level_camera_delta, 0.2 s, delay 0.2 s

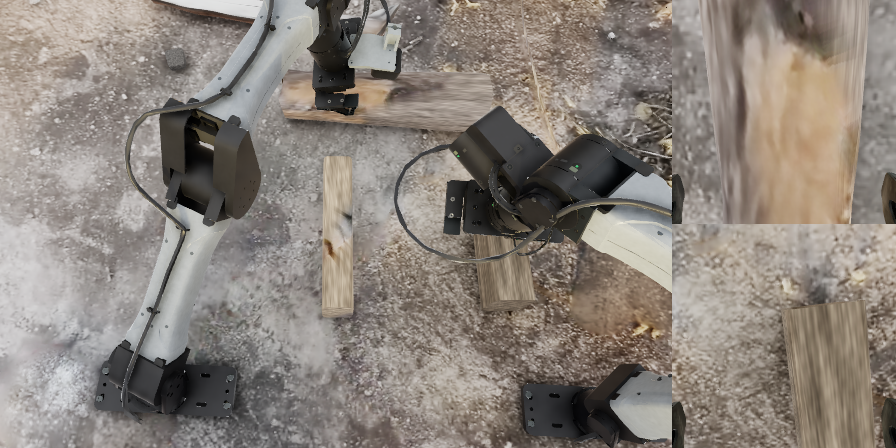R 213 623 237, 8 96 28, 99 -5 -10, 97. L 23 687 500, 29 95 13, -6 15 -99, 98. Camera 768, 0 94 34, 100 0 0

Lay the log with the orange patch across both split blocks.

R548491492502494504501 L498493494498500500500
